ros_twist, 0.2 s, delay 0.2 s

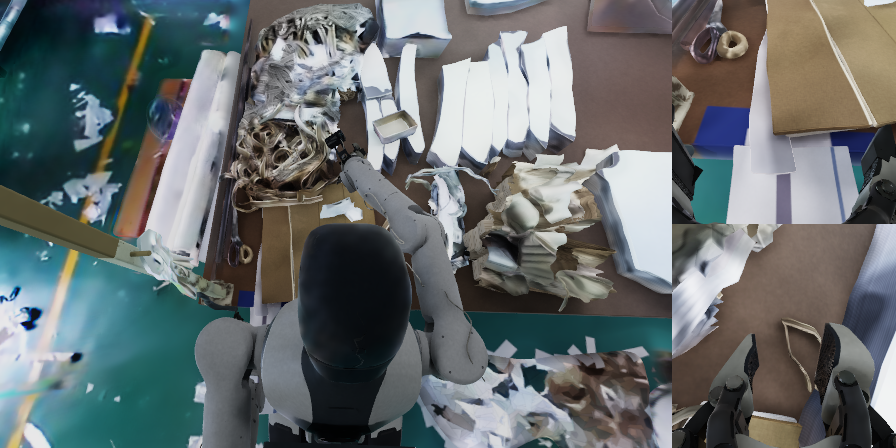R 700 -19 57, 75 9 -66, 42 -83 37, 45. L 99 264 71, 99 0 -17, 0 -100 1, 121. Camera 22 9 1166, 33 2 -94, 3 -100 -1

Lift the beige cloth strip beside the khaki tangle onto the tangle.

right_twist: {linear: {x: -0.001, y: -0.002, z: 0.000}, angular: {x: 0.00, y: 0.00, z: 0.00}}
right_gripper: {position: 0.044}
left_twist: {linear: {x: 0.000, y: 0.000, z: 0.000}, angular: {x: 0.00, y: 0.00, z: 0.00}}
left_gripper: {position: 0.121}
